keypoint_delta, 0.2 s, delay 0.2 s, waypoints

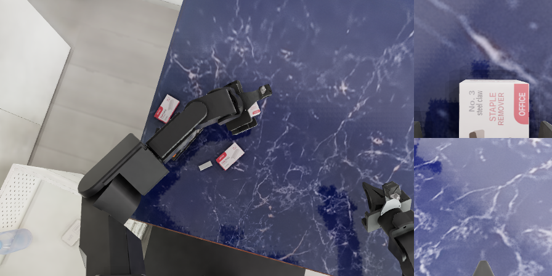R 369 984 14, -28 65 71, 93 1 37, 0. L 97 1091 223, 40 91 15, 37 -1 -93, 76. Camera 1111, 0 99 13, 100 0 0

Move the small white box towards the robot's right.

R500500500500499501500499501 L505501497494499520510499481
